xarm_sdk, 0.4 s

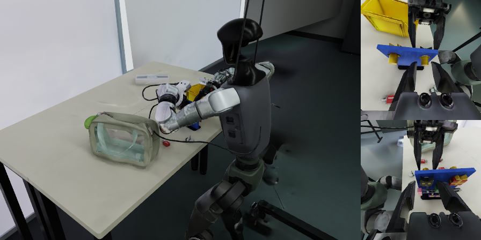R 225 -65 103, 10 89 -45, 99 -14 -6, 42. L 234 -23 111, -21 -73 -66, -98 14 15, 27. Camera -434 949 760, 51 -69 -52, -80 -60 0
right.set_servo_cartesian([224.6, -64.8, 102.9, -172.1, -63.1, 74.9])
right.set_gripper_position(424)
left.set_servo_cartesian([233.8, -23.0, 110.9, 167.0, -47.7, -88.5])
left.set_gripper_position(278)

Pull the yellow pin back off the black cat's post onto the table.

right.set_servo_cartesian([224.6, -64.5, 99.9, -172.9, -62.5, 75.5])
right.set_gripper_position(139)
left.set_servo_cartesian([231.5, -28.0, 106.1, 166.2, -47.4, -88.0])
left.set_gripper_position(283)
